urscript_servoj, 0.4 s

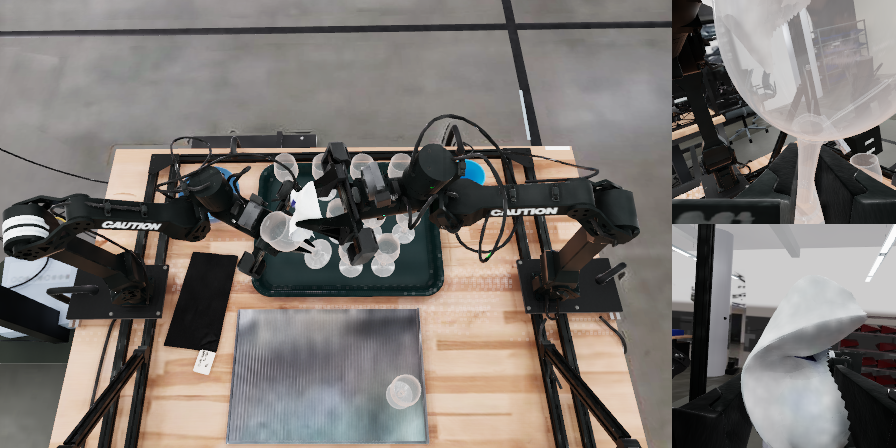R joints -5 95 81 31 -21 2, -10 61 466, -26 93 26, 96 25 7, 39. L joints 19 79 38 49 49 9, -5 61 312, -50 -86 8, -85 47 -25, 8. Camera -302 4 1047, 42 1 -91, -1 -100 -1
servoj([-0.0858, 1.6639, 1.4079, 0.5472, -0.3660, 0.0363]) # right
rq_move(131) # right
servoj([0.3305, 1.3754, 0.6684, 0.8484, 0.8474, 0.1504]) # left
rq_move(230) # left

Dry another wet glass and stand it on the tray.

rq_move(143) # right
servoj([0.2880, 1.3396, 0.6119, 0.8881, 0.7095, 0.1027]) # left
rq_move(255) # left
